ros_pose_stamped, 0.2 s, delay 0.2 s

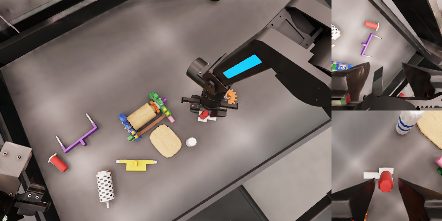R 326 -155 56, -19 18 -97, 70 71 0, 39. L 442 313 312, 46 7 -89, 74 53 42, 63. Camera 298 22 767, 16 -11 -98, -58 -81 -1
right_pose: {position: {x: 0.3264, y: -0.1553, z: 0.0556}, orientation: {x: -0.376, y: -0.917, z: -0.050, w: 0.121}}
right_gripper: {position: 0.0386}
left_pose: {position: {x: 0.4425, y: 0.3128, z: 0.3117}, orientation: {x: 0.465, y: 0.852, z: 0.143, w: 0.191}}
left_gripper: {position: 0.0631}

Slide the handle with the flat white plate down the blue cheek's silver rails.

right_pose: {position: {x: 0.3265, y: -0.1553, z: 0.0544}, orientation: {x: -0.377, y: -0.917, z: -0.053, w: 0.122}}
right_gripper: {position: 0.0000}
left_pose: {position: {x: 0.4427, y: 0.3128, z: 0.3119}, orientation: {x: 0.465, y: 0.852, z: 0.144, w: 0.192}}
left_gripper: {position: 0.0619}
